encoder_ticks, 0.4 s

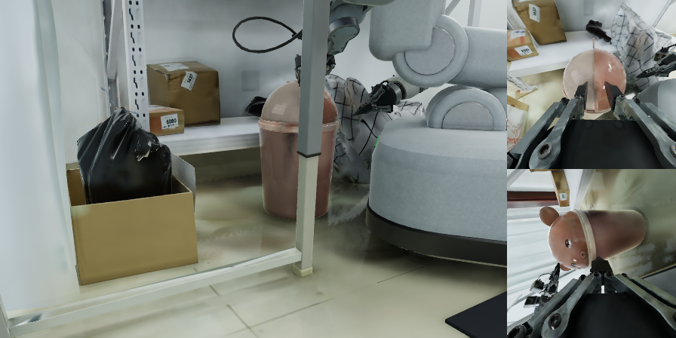R joints -86 15 -51 116 131 34 -49, 110 -153 275, 71 57 -41, -38 -19 -91, 0. L joints 108 -25 -20 -138 -29 12 14, 219 34 370, 36 -79 -50, -88 -46 8, 31. Camera -10 1095 415, 32 -92 -24, -94 -33 0
1068,2216,1472,3363,3541,2429,1485,0,3272,1762,1823,482,1724,2180,2203,31

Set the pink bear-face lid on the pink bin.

1068,2216,1472,3363,3541,2429,1485,0,3279,1748,1814,483,1718,2133,2213,32
